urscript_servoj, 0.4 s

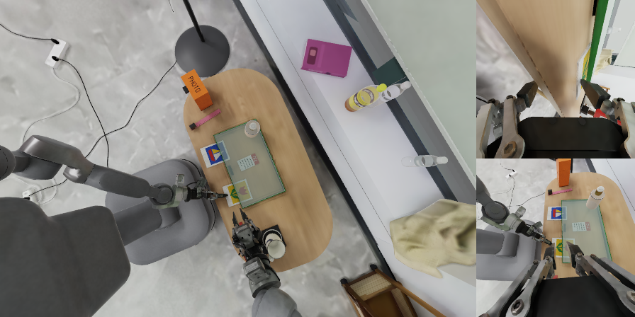R joints -20 30 -38 103 20 -18 -53, 351 -90 232, -7 60 -80, 99 11 0, 25. L joints 76 -77 18 -69 -101 -19 10, 291 -35 -26, 75 -38 -55, 49 -24 84, 79. Camera 411 54 841, 2 6 -100, 93 -37 0
servoj([-0.3457, 0.5295, -0.6568, 1.8059, 0.3552, -0.3138, -0.9163]) # right
rq_move(181) # right
servoj([1.3324, -1.3423, 0.3078, -1.2050, -1.7547, -0.3385, 0.1738]) # left
rq_move(26) # left

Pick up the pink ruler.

rq_move(179) # right
servoj([1.3898, -1.3061, 0.3390, -1.2649, -1.7600, -0.3859, 0.1907]) # left
rq_move(29) # left
